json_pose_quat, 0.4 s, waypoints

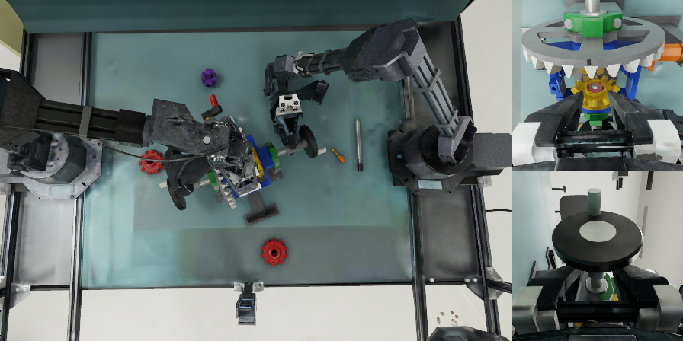R 15 -108 92, -98 -14 14, 14 0 99, 34. L -35 8 147, 4 -13 -99, 93 36 -1, 30. Camera -161 -10 797, 16 -2 -99, -2 -100 2
{"right": {"position": [0.015, -0.108, 0.092], "rotation": [0.565, 0.499, -0.427, -0.499], "gripper": 0.034}, "left": {"position": [-0.035, 0.008, 0.147], "rotation": [0.054, 0.563, 0.824, -0.044], "gripper": 0.030}}

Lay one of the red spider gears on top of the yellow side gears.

{"right": {"position": [0.045, -0.098, 0.124], "rotation": [0.567, 0.496, -0.429, -0.499]}, "left": {"position": [-0.044, 0.048, 0.201], "rotation": [0.094, 0.561, 0.820, -0.073], "gripper": 0.029}}
